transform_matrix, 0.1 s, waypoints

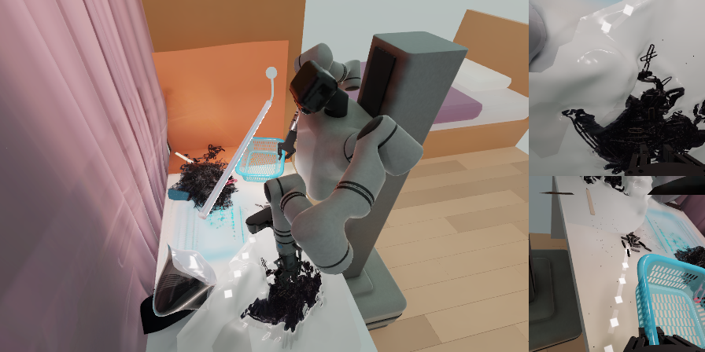R 47 -328 69, 48 42 -77, 87 -27 40, 15. L 180 265 91, -7 21 -98, -91 -42 -2, 25. Camera 330 615 840, -15 -73 -67, -98 20 0
right matrix: 0.041 0.874 0.485 0.047 0.864 -0.275 0.421 -0.328 0.501 0.402 -0.767 0.069; gripper: 0.015
left matrix: 0.411 -0.909 -0.069 0.180 -0.885 -0.416 0.206 0.265 -0.216 -0.024 -0.976 0.091; gripper: 0.025

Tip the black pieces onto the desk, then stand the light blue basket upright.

right matrix: 0.041 0.873 0.486 0.048 0.865 -0.275 0.420 -0.327 0.500 0.403 -0.767 0.062; gripper: 0.000
left matrix: 0.404 -0.912 -0.066 0.180 -0.888 -0.409 0.211 0.265 -0.219 -0.027 -0.975 0.091
